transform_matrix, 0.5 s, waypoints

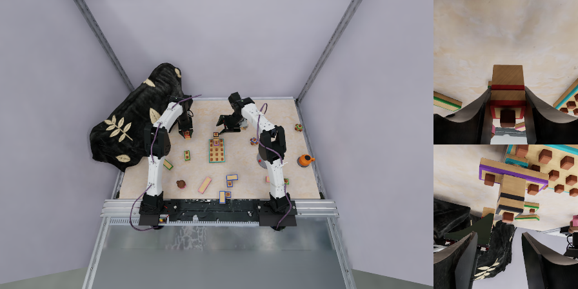R 415 -18 134, 2 44 -90, -96 -24 -14, 53. L 410 182 69, -2 1 -100, 16 -99 -1, 31. Camera -150 -21 979, 48 2 -88, 1 -100 -2
right matrix: 0.279 -0.960 0.017 0.415 -0.862 -0.243 0.445 -0.018 -0.423 -0.139 -0.896 0.134; gripper: 0.053
left matrix: 0.988 0.155 -0.024 0.410 0.156 -0.988 0.008 0.182 -0.023 -0.012 -1.000 0.069; gripper: 0.031

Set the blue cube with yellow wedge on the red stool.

right matrix: 0.806 -0.549 0.222 0.484 -0.585 -0.797 0.149 -0.126 0.095 -0.250 -0.964 0.094; gripper: 0.054
left matrix: 0.957 -0.289 0.001 0.378 -0.289 -0.957 -0.002 0.139 0.001 0.002 -1.000 0.080; gripper: 0.000
